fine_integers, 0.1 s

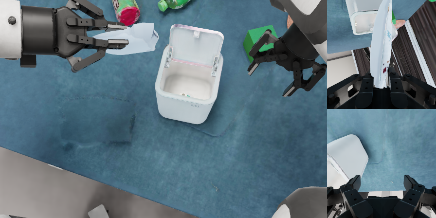R 491 -175 201, -32 22 -92, -26 -96 -14, 78. L 420 125 345, 43 -82 -37, 89 33 31, 18. Camera 125 -51 860, 34 10 -93, 29 -96 0
49116,-17500,20112,-28917,3520,5226,7776,41955,12468,34466,12970,15049,-4917,1776

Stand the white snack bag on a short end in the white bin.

49088,-17490,20121,-28910,3513,5228,7819,42973,9205,35783,12318,16131,-5603,1804
